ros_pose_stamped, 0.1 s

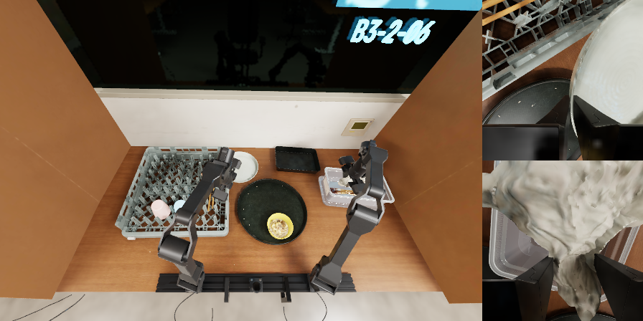R 408 -456 154, 14 -8 -99, -98 -12 -13, 34. L 378 108 187, 42 -21 -89, 80 -38 46, 2. Camera -77 79 901, 63 -2 -78, 0 -100 2
right_pose: {position: {x: 0.4077, y: -0.4562, z: 0.1540}, orientation: {x: -0.744, y: 0.663, z: -0.080, w: 0.015}}
right_gripper: {position: 0.0337}
left_pose: {position: {x: 0.3784, y: 0.1084, z: 0.1873}, orientation: {x: 0.820, y: 0.519, z: 0.125, w: 0.204}}
left_gripper: {position: 0.0016}

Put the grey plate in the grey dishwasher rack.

right_pose: {position: {x: 0.4127, y: -0.4642, z: 0.1468}, orientation: {x: -0.756, y: 0.650, z: -0.085, w: 0.003}}
right_gripper: {position: 0.0235}
left_pose: {position: {x: 0.3782, y: 0.1083, z: 0.1873}, orientation: {x: 0.820, y: 0.520, z: 0.124, w: 0.204}}
left_gripper: {position: 0.0000}
